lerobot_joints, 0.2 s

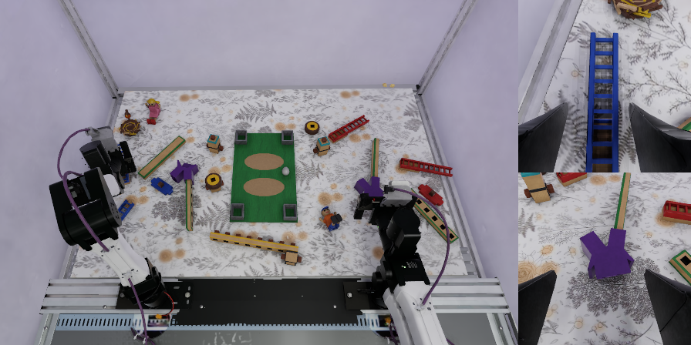R joints 1 15 1 1 3 0, 248 -307 97, 97 -3 -22, -2 -100 3, 90. L joints 26 103 44 27 7 5, 410 484 33, 82 26 -51, 29 -96 -2, 64. Camera -169 11 944, 51 1 -86, 1 -100 -1
{"right_j1.pos": 1.5, "right_j2.pos": 15.5, "right_j3.pos": 1.4, "right_j4.pos": 1.3, "right_j5.pos": 3.1, "right_j6.pos": -0.4, "right_grip.pos": 100, "left_j1.pos": 25.5, "left_j2.pos": 103.2, "left_j3.pos": 44.3, "left_j4.pos": 27.3, "left_j5.pos": 7.3, "left_j6.pos": 5.1, "left_grip.pos": 71}

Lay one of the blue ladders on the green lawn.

{"right_j1.pos": 1.5, "right_j2.pos": 15.5, "right_j3.pos": 1.4, "right_j4.pos": 1.3, "right_j5.pos": 3.1, "right_j6.pos": -0.4, "right_grip.pos": 100, "left_j1.pos": 24.8, "left_j2.pos": 105.6, "left_j3.pos": 44.9, "left_j4.pos": 29.5, "left_j5.pos": 7.5, "left_j6.pos": 4.9, "left_grip.pos": 70}
